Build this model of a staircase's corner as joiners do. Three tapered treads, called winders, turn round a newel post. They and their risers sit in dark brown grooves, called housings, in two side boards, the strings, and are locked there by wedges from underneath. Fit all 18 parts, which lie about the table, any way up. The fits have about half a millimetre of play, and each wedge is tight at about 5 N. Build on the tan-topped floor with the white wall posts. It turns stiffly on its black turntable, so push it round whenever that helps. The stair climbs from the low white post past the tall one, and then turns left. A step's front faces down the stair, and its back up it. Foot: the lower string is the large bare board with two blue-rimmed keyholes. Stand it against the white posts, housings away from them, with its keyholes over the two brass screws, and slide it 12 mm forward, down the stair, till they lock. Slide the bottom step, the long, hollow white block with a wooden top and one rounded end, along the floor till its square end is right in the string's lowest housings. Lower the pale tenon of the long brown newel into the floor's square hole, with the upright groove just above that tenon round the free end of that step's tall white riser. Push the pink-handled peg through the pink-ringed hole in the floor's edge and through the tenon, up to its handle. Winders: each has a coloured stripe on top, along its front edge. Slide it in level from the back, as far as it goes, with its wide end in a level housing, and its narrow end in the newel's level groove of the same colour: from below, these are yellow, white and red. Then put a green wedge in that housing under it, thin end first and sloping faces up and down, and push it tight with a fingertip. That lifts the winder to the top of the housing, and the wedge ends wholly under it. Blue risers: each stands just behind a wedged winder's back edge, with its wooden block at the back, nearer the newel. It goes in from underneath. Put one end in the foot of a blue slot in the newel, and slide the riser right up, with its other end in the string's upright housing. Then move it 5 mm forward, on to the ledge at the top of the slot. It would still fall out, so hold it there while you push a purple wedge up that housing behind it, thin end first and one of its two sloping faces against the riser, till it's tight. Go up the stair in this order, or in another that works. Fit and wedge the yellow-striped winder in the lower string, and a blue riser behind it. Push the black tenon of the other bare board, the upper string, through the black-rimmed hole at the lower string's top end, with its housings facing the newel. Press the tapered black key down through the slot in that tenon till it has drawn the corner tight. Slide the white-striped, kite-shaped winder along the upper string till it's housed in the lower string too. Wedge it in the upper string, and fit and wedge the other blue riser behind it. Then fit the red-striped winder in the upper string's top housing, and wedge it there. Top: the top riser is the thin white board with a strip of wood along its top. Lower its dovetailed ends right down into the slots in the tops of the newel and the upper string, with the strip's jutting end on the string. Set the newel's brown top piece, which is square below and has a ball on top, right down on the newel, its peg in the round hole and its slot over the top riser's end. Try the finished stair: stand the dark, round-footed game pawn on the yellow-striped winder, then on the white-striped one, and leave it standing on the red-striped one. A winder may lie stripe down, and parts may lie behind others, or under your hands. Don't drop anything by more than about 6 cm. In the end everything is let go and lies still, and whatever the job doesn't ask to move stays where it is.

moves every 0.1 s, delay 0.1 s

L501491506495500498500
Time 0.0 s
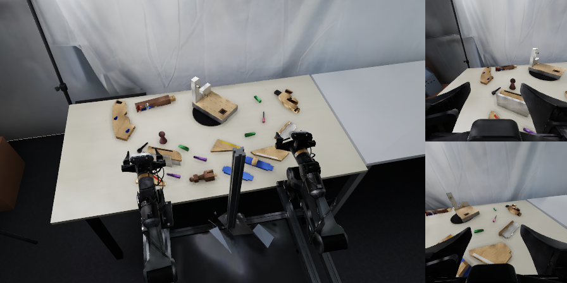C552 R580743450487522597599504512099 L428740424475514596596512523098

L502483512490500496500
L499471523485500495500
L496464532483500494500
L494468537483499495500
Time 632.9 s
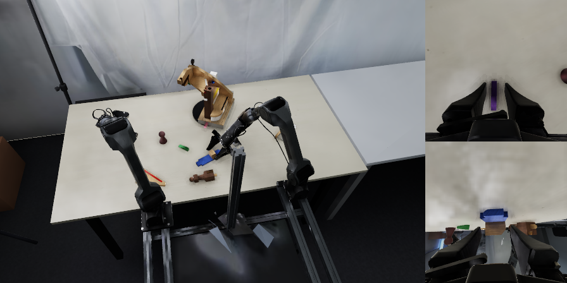C552 R498785452433561458553500415059 L394786481513590542597498474034

L497500501
L497499501
L497499501
L498499501
L498500501
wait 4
L499501501
R499501500 L500503502500500499500
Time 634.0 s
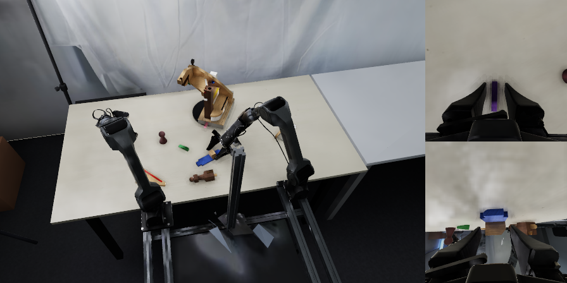C552 R498785452433561458553500415059 L394786482512590542597499474034

R500502500 L500506502
R500502500 L500507503500501500500
L500507503
L500505503
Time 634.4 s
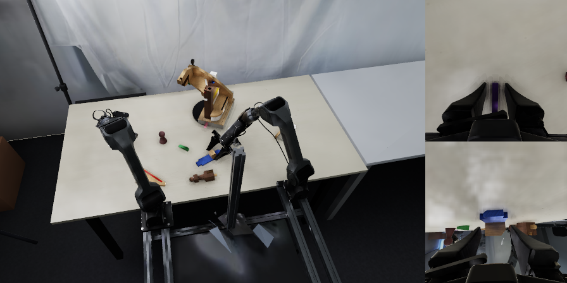C552 R498785452433561457553499415059 L393789483513590542597498474034

L500503502
hold
hold
hold
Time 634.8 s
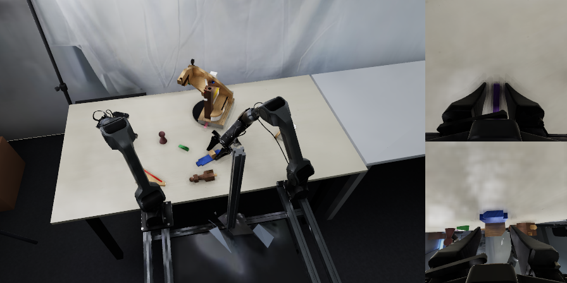C552 R498785452433561457553500415059 L393789483513590542597499474034

hold
R500500500500499500466 L501500500500500500466
R500500500500499500466 L501500500500500500466
R500500500500499500480 L501500500500500500482
R500500499500499500489 L501500500500500500490
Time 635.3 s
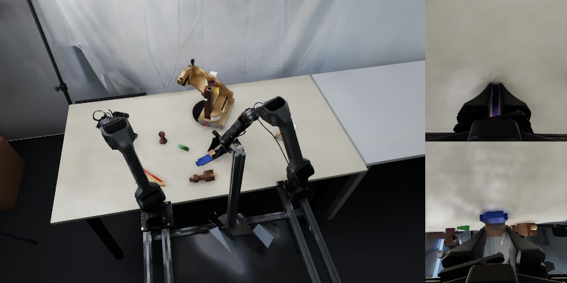C552 R498785452433561458553500415036 L393789483513590542597499474011

R500500499500500500489 L501500500500500500490
R501500499500500500489 L501500500500500500490
R500487499 L501490500500500499490
R500475499 L502481500500500498490
R500462501500501500490 L505478503500496495490
R500454502500501500490 L507479504500493493490
R501454502500501500490 L509483504499492493490
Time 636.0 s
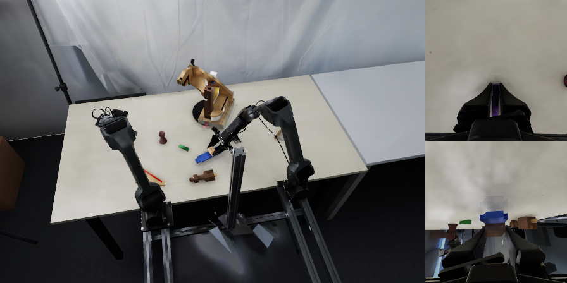C552 R497778453432561459552501415036 L393785484513589544597497477011

R500458504504503499490 L513488507499489490490
R499462506507504498490 L517489511499486487490
R495480511512507496490 L519490513499484485490
R491497515516509495490 L521491514499483483490
